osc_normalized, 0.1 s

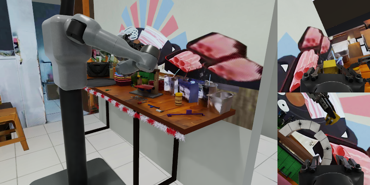R 603 -15 258, 97 26 1, 19 -72 67, 47. L 621 55 362, 34 -92 -22, -89 -24 -40, 36. Camera -308 -1114 399, 57 78 -25, 81 -58 1

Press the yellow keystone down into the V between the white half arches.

[0.035, 0.008, 0.003, 0.000, 0.000, 0.000, -0.03, 0.000, 0.000, 0.000, 0.000, 0.000, 0.000, 0.59]
